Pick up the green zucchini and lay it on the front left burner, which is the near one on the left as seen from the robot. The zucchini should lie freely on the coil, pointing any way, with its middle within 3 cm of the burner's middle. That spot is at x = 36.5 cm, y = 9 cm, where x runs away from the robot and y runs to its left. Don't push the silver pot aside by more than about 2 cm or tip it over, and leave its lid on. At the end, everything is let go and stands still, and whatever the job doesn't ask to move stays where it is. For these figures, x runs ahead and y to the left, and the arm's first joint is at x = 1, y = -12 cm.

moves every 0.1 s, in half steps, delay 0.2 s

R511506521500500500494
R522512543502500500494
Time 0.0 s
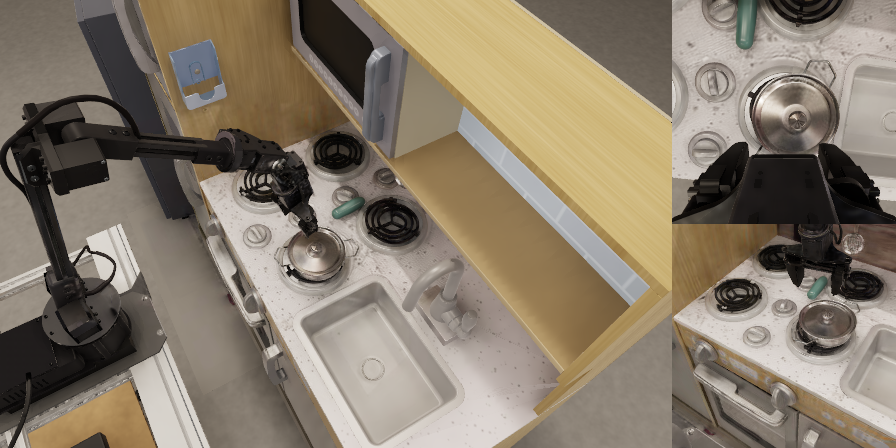C556 R487677370519598507435507576051

R532526563504500501500
R534542578
R533558584503498505500
R531568584502498507500
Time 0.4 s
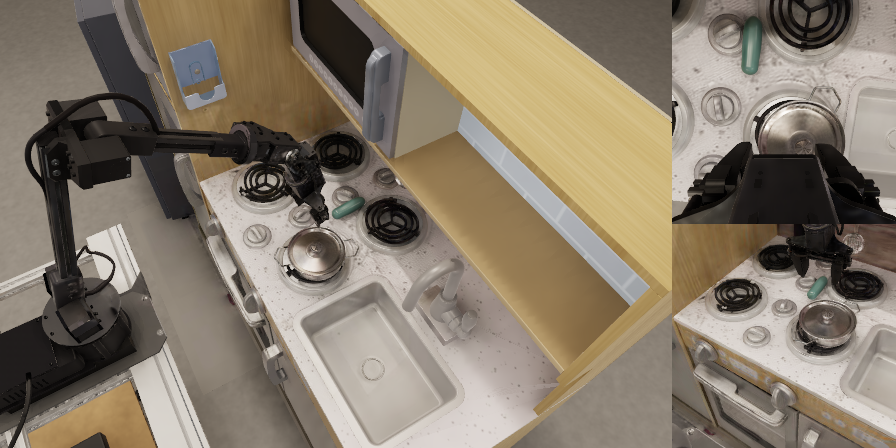C556 R496680382521597509436506577046

R525574566501500506500
R518574552501500506500
R510566535
R504556526
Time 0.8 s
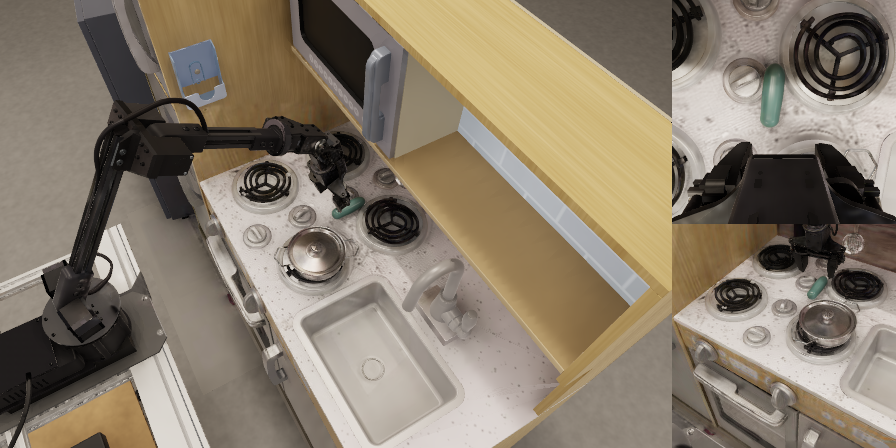C556 R502691392519598510435505576046

R500536516
R498516510
R498504510
R498504510
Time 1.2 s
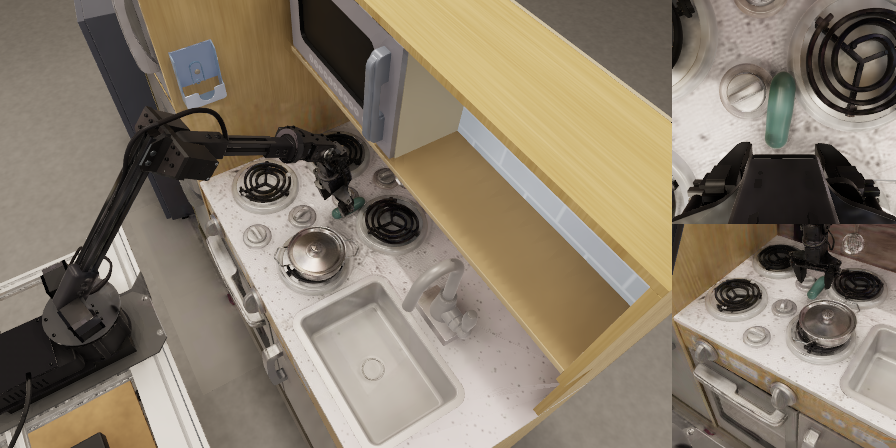C556 R502697394517598508435505576046

R498504508
R498502510
R498504508
R501504504
hold
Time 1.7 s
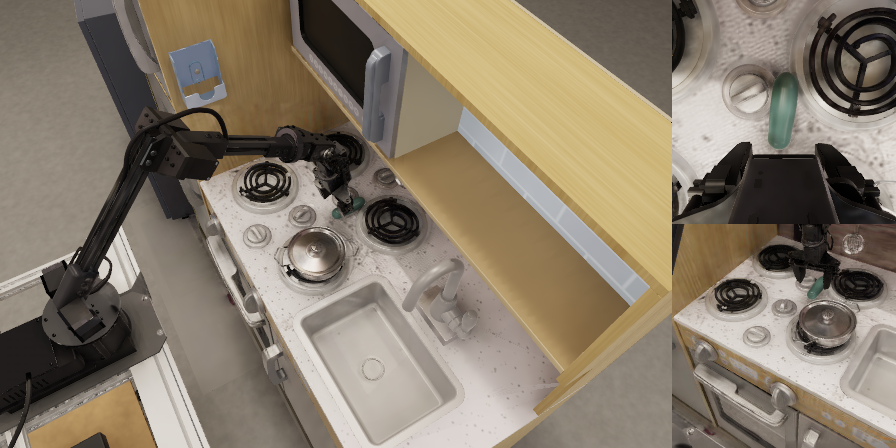C556 R502697395517598509435504576045

hold
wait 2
R503514503
R503528505
R503530503
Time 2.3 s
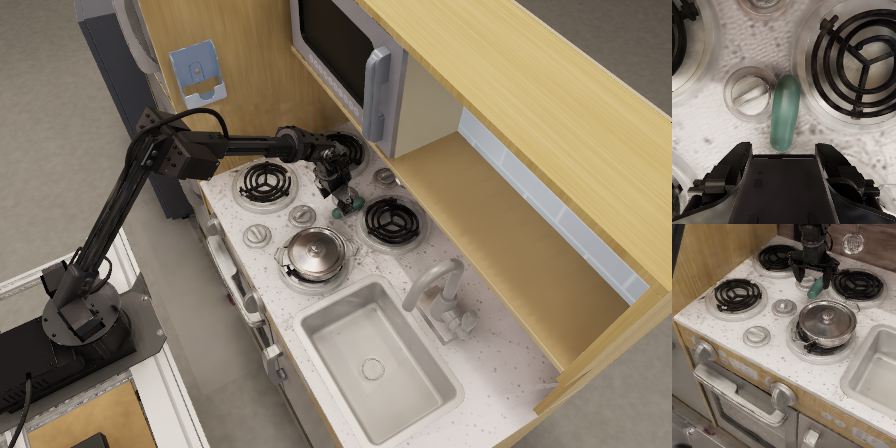C556 R503699396517598510436504576045

R501526502
R503520503
R504518501
R502516500
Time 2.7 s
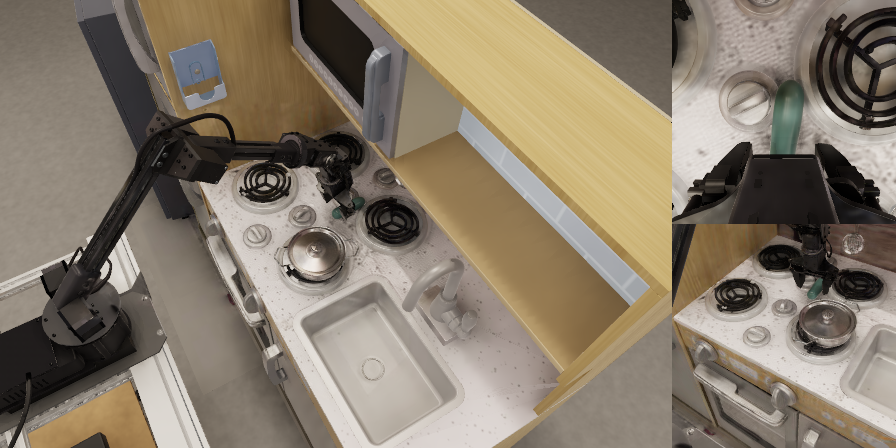C556 R503703396517598510436504576045

R502516500
R502516500
R504516501
R502508500500500500460
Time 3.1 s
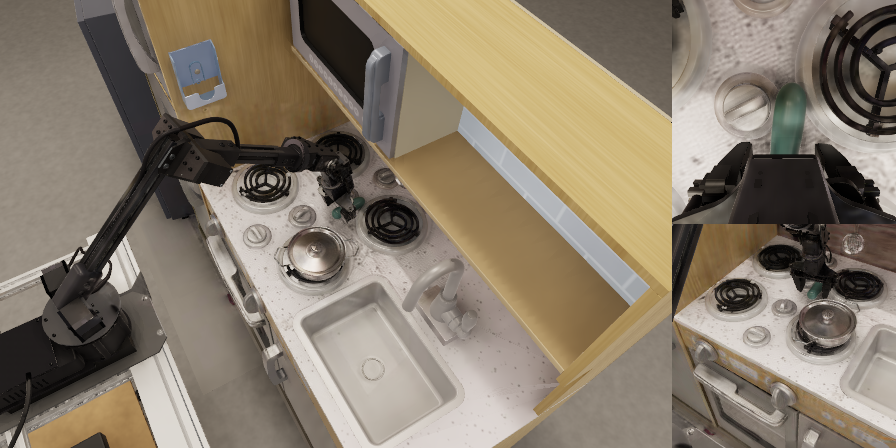C556 R504706397517598510436504576045

R500504500500500500460
R502500499500500500470
R500500500500500500478
R499502498500500500478
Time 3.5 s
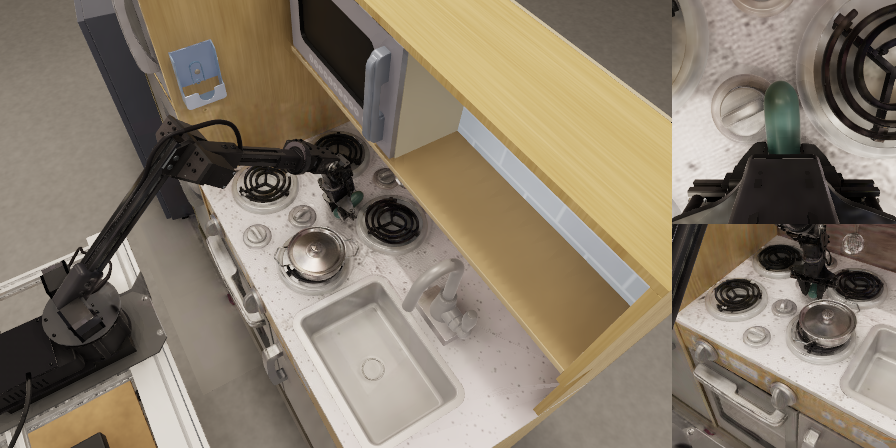C556 R504707397517598510436504576022

R500500498500500500478
hold
hold
hold
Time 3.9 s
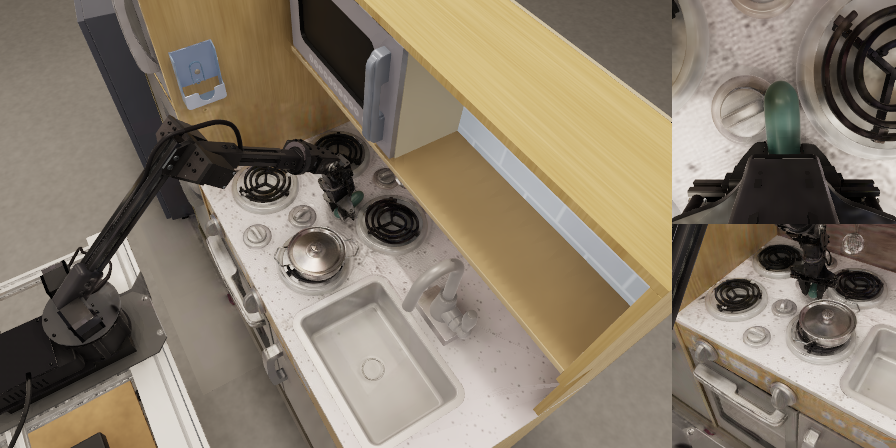C556 R504707397517598510436504576022

hold
R492476498
R483454496
R454440509500500502490
R431434522497500503490
R420450532494494507490
R423466535494492507490
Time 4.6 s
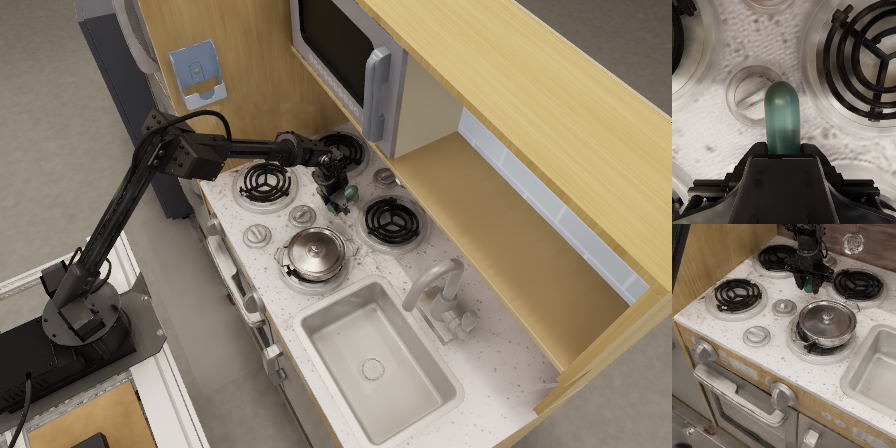C556 R495699399514599509438502578022

R429476530492494506490
R427486527492494506490
R425490529492494506490
R426492525492494506490
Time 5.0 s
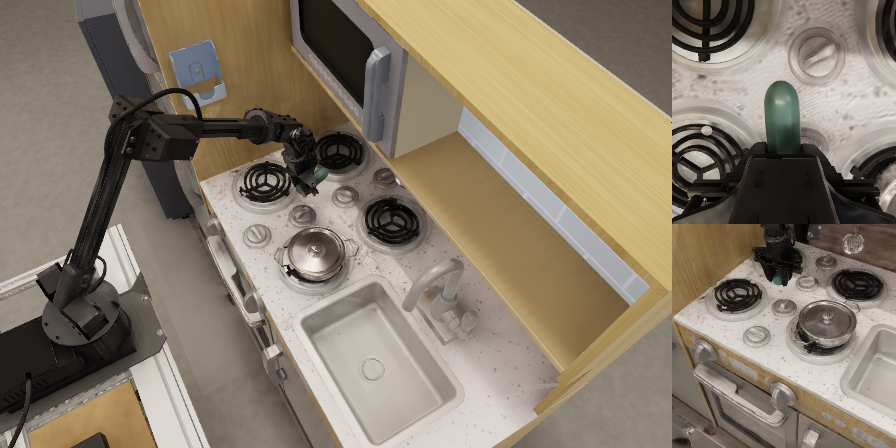C556 R483696404509599507438500578022

R430500526492494506490
R438504524492494506490
R446506520493494504490
R467504510495496503490
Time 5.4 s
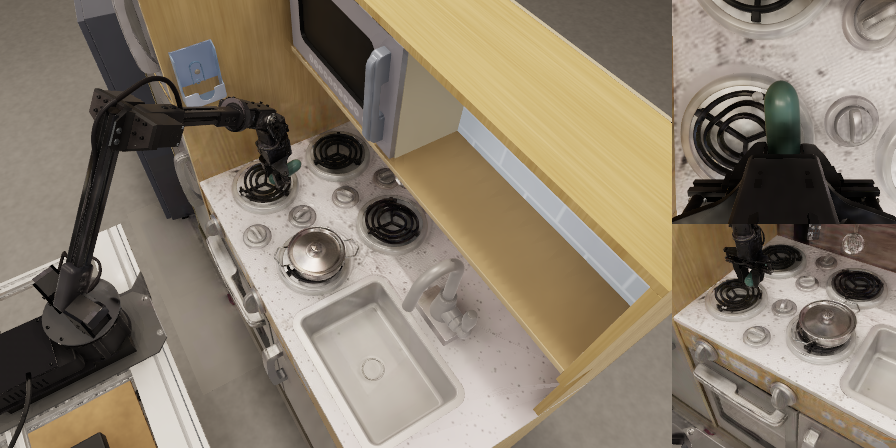C556 R469696409504600503437500577022

R478510505
R481518503
R481520503
R481520502
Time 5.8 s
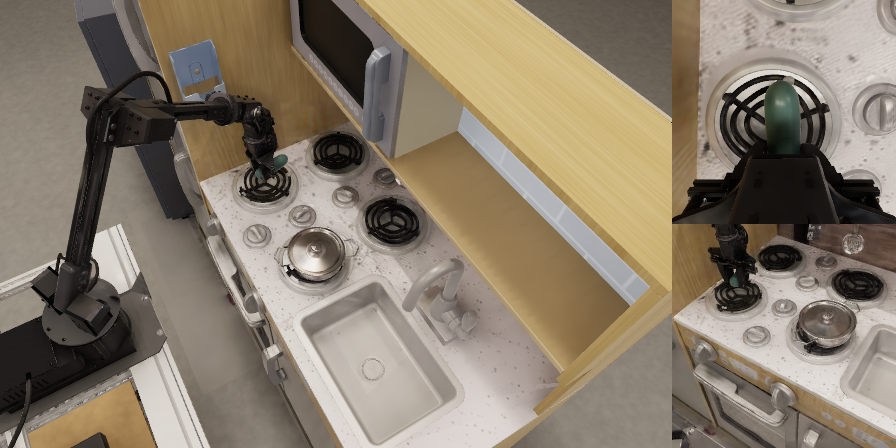C556 R466697411503600502436501577022

R489514501
R494514499
R499514498
R499518498
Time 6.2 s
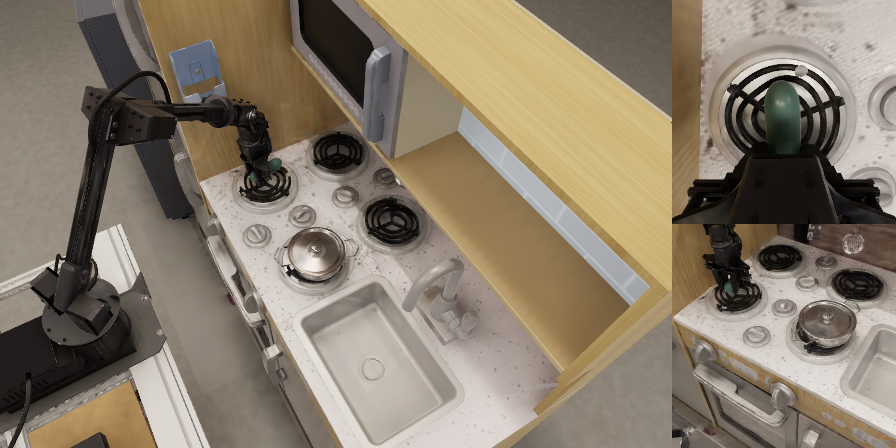C556 R463700412503600501436501577022

R497520497
R497516497
R499508498
R500504498
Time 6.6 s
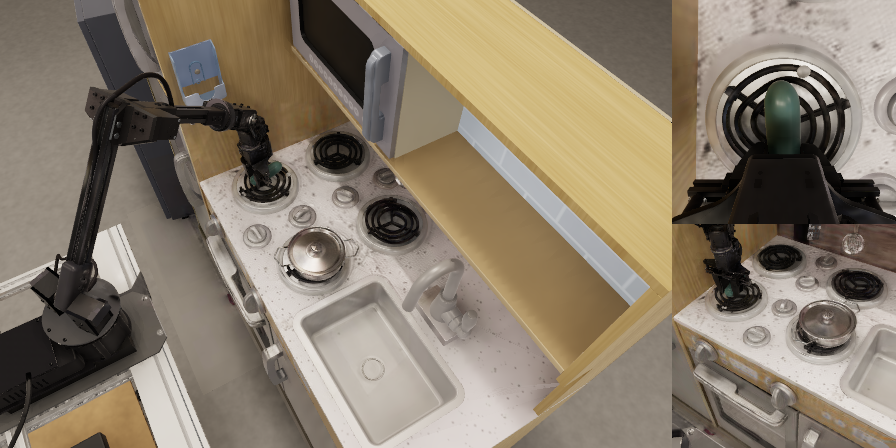C556 R463702412503600501436501577022

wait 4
R500504500
R500506498
R500506498500498500519
R500502498500498500519
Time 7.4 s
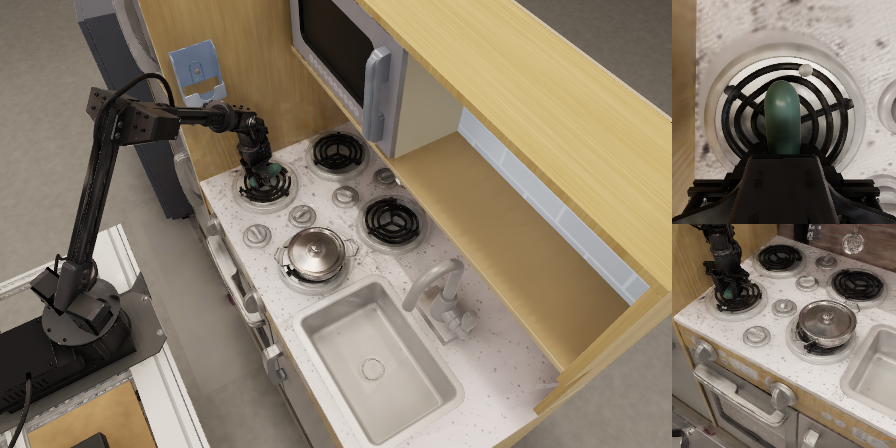C556 R463703412503600501436501577023

R499502498498500500515
hold
hold
hold
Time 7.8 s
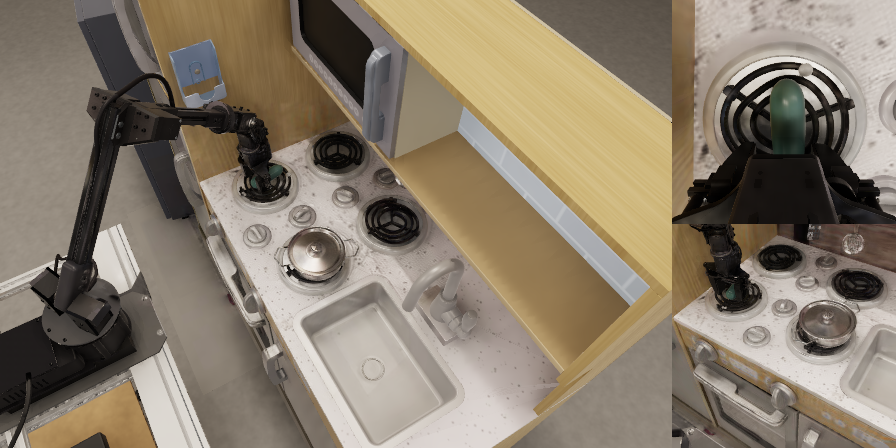C556 R463704412503600501436501577040

hold
R499480498500498500511
R497458497500498500511
R493432494500500500506
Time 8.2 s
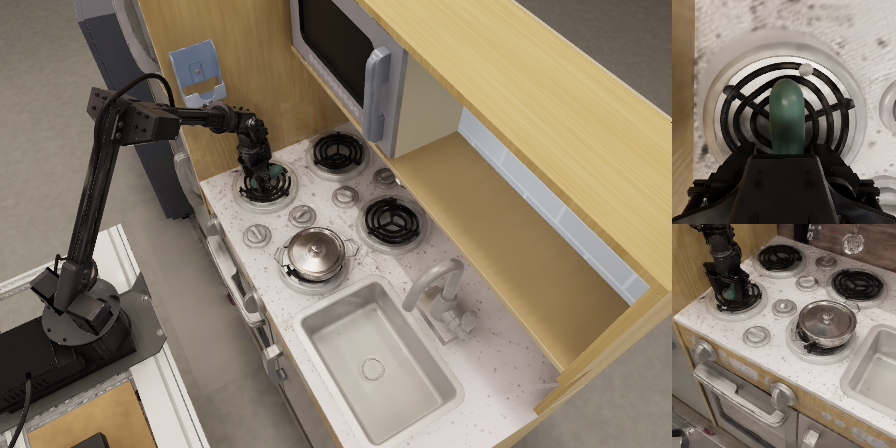C556 R462704411503600501436501577045

R490408498
R486410499
R484420496
R489452495
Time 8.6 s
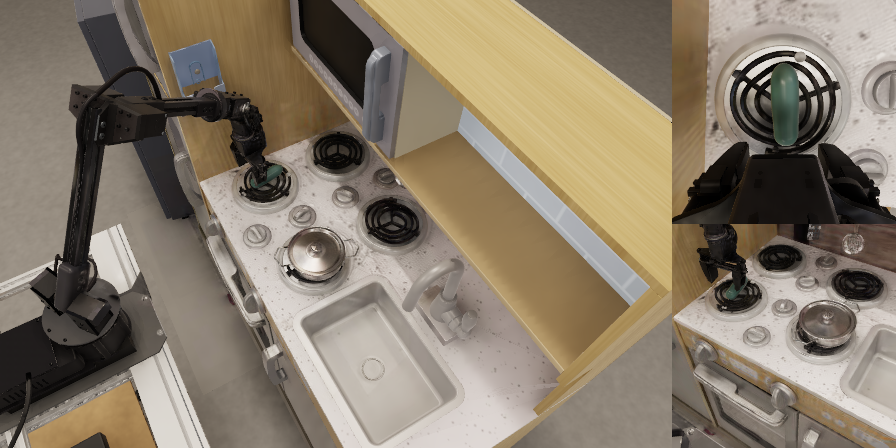C556 R461691410503600500435502576050

R496476499
R499492498
R499494498
R499494498
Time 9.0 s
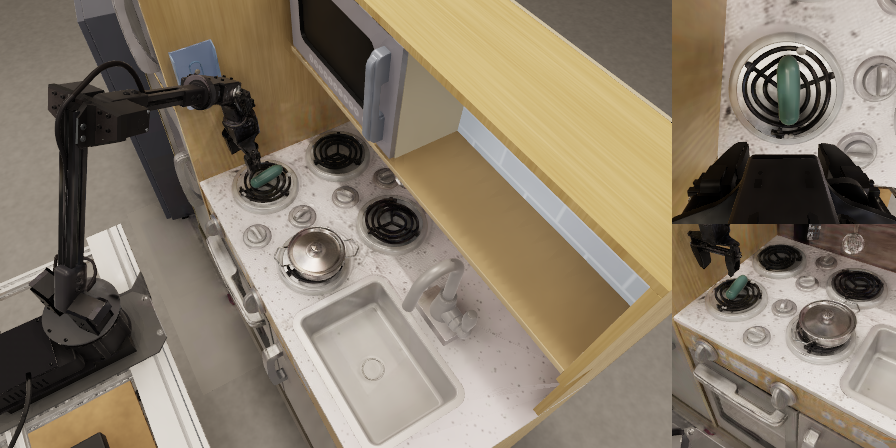C556 R459685410503600501435501576050

R500494500
hold
hold
hold
hold
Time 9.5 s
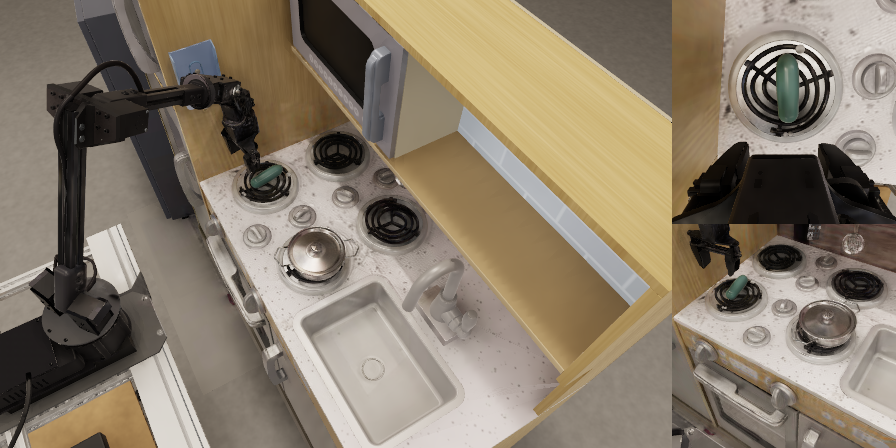C556 R459685409503600501435501576050

hold
hold
hold
hold
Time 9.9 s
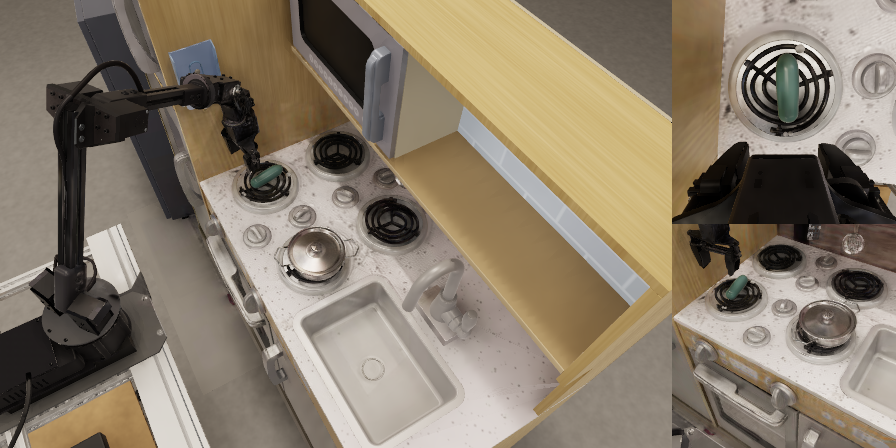C556 R459685409503600501435501576050

hold
hold
hold
hold
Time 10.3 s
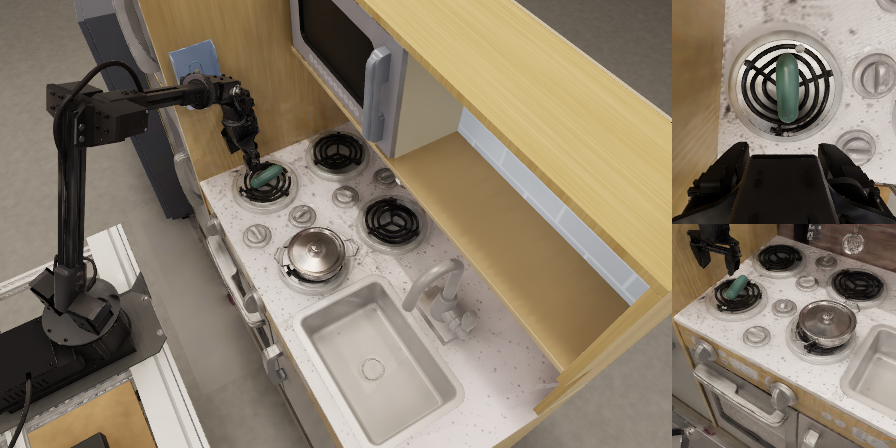C556 R459685409503600501435501576050

hold
hold
hold
hold
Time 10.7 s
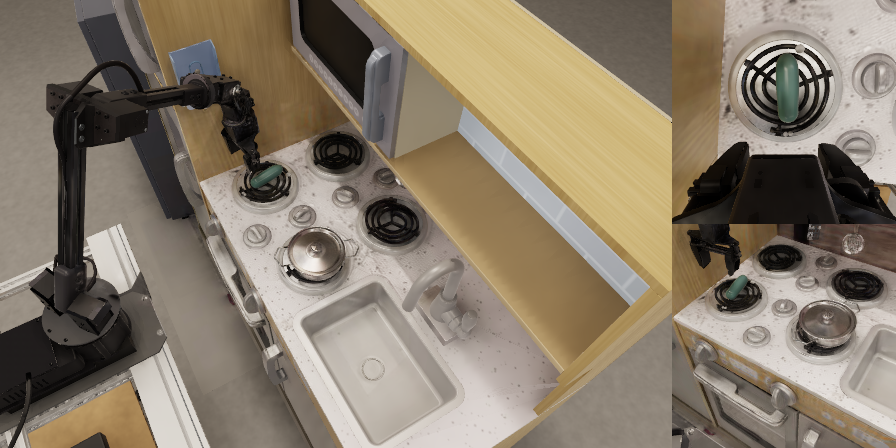C556 R459685409503600501435501576050

done
